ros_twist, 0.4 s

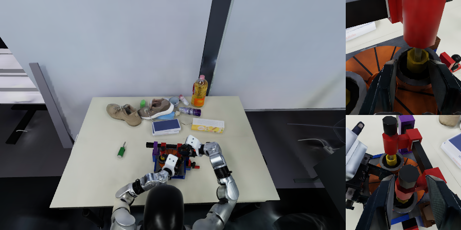R 373 -55 199, 21 83 -52, 97 -24 1, 33. L 362 -38 120, 85 -40 -35, -42 -91 0, 34. Camera -84 -17 987, 66 2 -75, 7 -100 3

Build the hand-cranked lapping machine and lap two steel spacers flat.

right_twist: {linear: {x: -0.019, y: -0.062, z: 0.033}, angular: {x: -0.04, y: -0.01, z: -0.02}}
right_gripper: {position: 0.034}
left_twist: {linear: {x: -0.062, y: 0.040, z: 0.022}, angular: {x: 0.02, y: 0.02, z: 0.00}}
left_gripper: {position: 0.034}
